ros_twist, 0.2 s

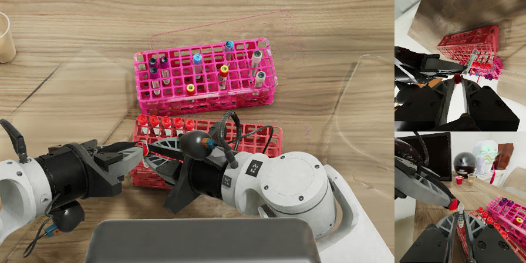R 339 81 139, 44 80 -41, 87 -50 -3, 11. L 325 87 169, 52 -71 -47, 56 70 -45, 14. Camera 6 -4 859, 45 1 -89, 0 -100 -1

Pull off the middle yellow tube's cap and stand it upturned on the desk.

right_twist: {linear: {x: 0.011, y: 0.004, z: -0.006}, angular: {x: 0.01, y: -0.02, z: -0.02}}
right_gripper: {position: 0.000}
left_twist: {linear: {x: -0.069, y: 0.019, z: -0.134}, angular: {x: 1.14, y: -0.84, z: -1.52}}
left_gripper: {position: 0.000}
